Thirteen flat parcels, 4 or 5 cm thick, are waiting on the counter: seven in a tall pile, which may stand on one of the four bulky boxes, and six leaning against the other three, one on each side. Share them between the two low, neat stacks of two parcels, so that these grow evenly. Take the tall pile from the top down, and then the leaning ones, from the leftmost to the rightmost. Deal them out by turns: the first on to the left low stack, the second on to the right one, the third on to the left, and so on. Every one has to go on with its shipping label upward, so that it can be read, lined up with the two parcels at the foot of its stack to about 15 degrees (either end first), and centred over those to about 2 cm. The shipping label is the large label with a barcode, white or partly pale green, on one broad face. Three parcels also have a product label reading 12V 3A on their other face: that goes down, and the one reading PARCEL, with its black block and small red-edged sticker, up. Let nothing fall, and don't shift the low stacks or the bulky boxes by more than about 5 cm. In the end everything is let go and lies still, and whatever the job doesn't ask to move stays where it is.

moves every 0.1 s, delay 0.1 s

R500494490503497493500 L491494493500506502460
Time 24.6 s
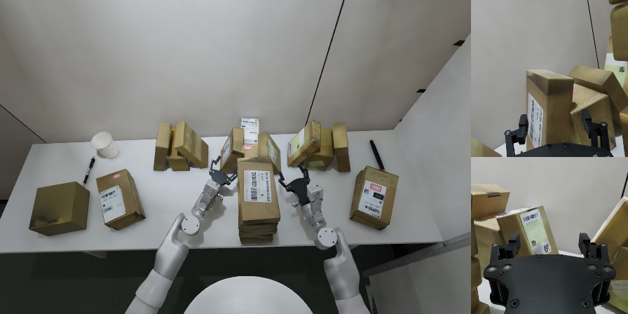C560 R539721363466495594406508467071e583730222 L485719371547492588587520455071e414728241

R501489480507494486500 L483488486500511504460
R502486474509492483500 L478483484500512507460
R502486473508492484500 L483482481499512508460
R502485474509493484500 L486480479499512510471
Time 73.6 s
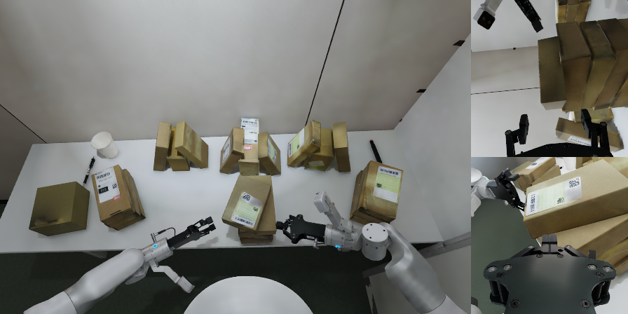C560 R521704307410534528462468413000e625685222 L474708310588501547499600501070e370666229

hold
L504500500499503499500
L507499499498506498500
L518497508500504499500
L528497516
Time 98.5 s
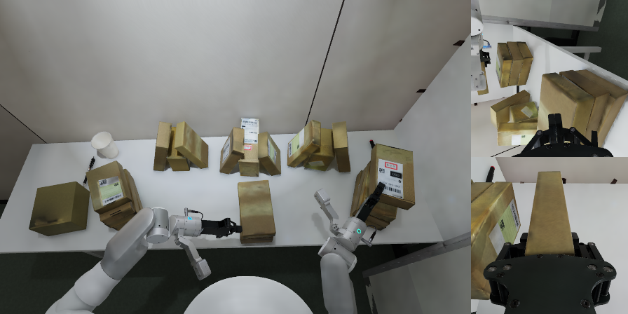C560 R603701333567509573495600492048e567734215 L497716306587549507453585478000e383699247

R498500502500509503490e495502523
R497496504
R500497500
R500497500
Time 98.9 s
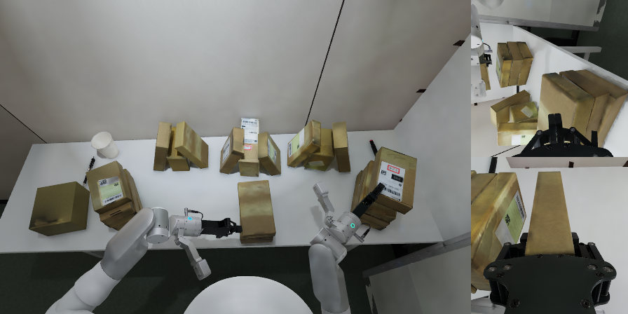C560 R603702334572512568491599492048e565735221 L497716306587549507453585478000e383699247

R500497500
R500497500
R501497500
R500498500
hold
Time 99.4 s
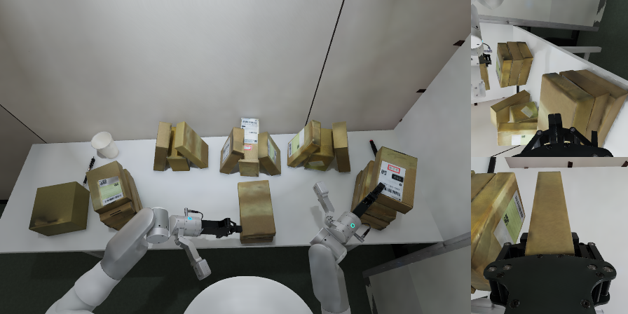C560 R603702334572512568491599492048e565735221 L497716306587549507453585478000e383699247

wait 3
R501512501 L490511501498498500500
R501524502500499500490 L481523502497496500500
R501532502 L478529503496495501500
R501522501 L481526502496496500500
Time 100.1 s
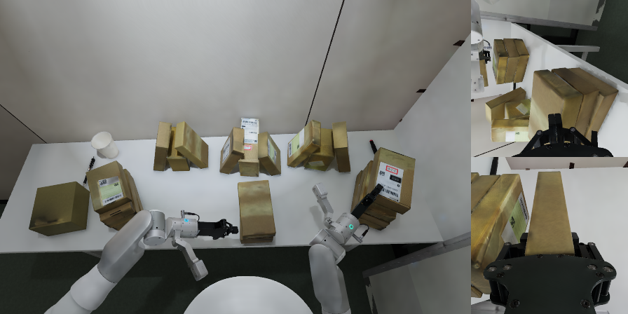C560 R603708334572511569492599494048e566734219 L491722307586549509454585473000e381698243

R500513500 L482523503497496500500
R500505500496499503514 L500519503498497501500
R501501500493499506512 L518515503
R502496500490500510522 L525507500
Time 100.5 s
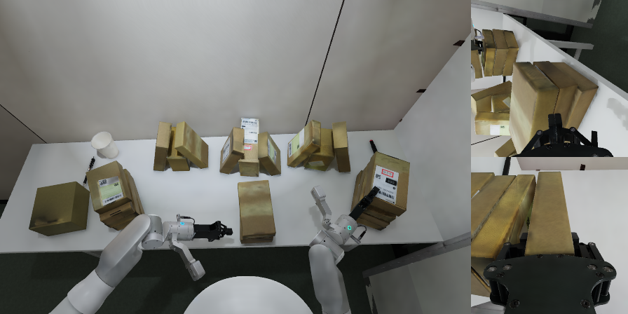C560 R603711334571517569488599488057e566734220 L491730308586550511455584470000e381699241

R500498501488500513514 L521501500
R495497496492501510509 L520499499
R489499491496501505500 L523499498
R482503487498499503500 L524499498
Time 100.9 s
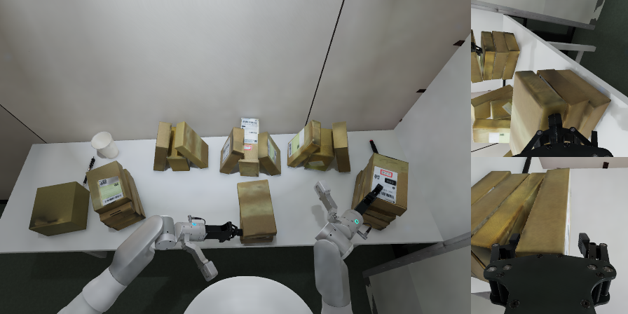C560 R601710333568534565475594476070e562735226 L499731307586550511455584469000e386705244

R479503485 L524499498
R480495484501500499500e481501484 L523499498
R481487484503500497500e481501484 L523499498
R477492495506494493500 L505496499
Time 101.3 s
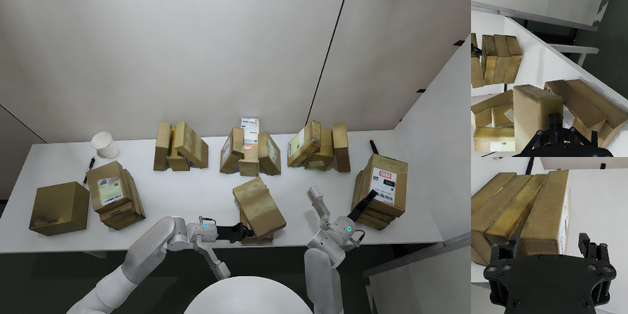C560 R594706326569531565478595479070e559735221 L508731307586550511455584469000e390709246

R474500506507490488500 L487493499
R475507507506489488500 L471492501
R475509506506489491500 L466492500
R483508503504492494500 L472494501
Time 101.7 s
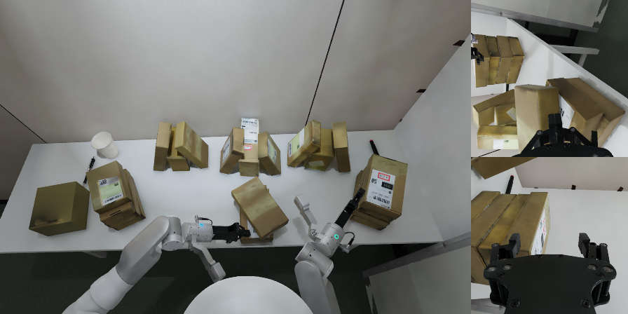C560 R584704329562510578496599490070e566734212 L499727306586550510455584469000e387706245

R480509502505490495500 L487498500
R474508501508487494500 L497499500
R471512497508485495500
R471513495507483497500e518486470
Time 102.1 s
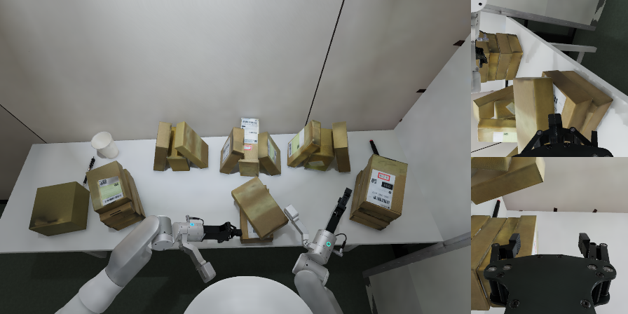C560 R576704330550497586503600501070e575730205 L496727306586550511455584469000e384703243

R473514492506482499500e512485467
R476516490504483501500
R476514489503483501500
R475514488502482501500
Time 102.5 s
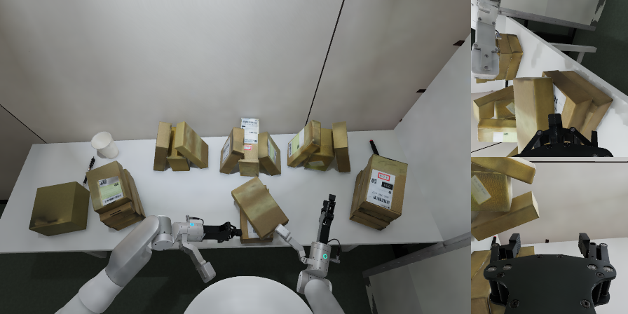C560 R562707327523486596502599514070e584723193 L496727306586550511455584469000e384703243

R476515487500481501500
R477516487498481501500
R479516487498481500500
R480517487498481499500
